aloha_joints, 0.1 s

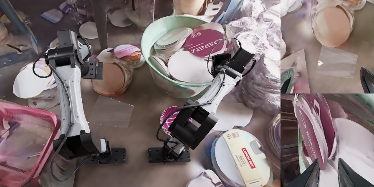R joints -42 85 74 -27 -32 58, 372 -370 273, 86 -5 -51, -51 -14 -85, 29. L joints 12 78 98 -83 6 12, 279 195 310, 46 0 -89, -3 -100 -1, 98. Camera -157 -16 884, 50 -1 -86, -2 -100 0
[0.207, 1.357, 1.703, -1.452, 0.097, 0.212, 1.00, -0.735, 1.483, 1.294, -0.463, -0.565, 1.005, 0.30]

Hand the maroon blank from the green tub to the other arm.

[0.207, 1.357, 1.703, -1.452, 0.097, 0.212, 1.00, -0.735, 1.478, 1.294, -0.460, -0.564, 1.005, 0.28]
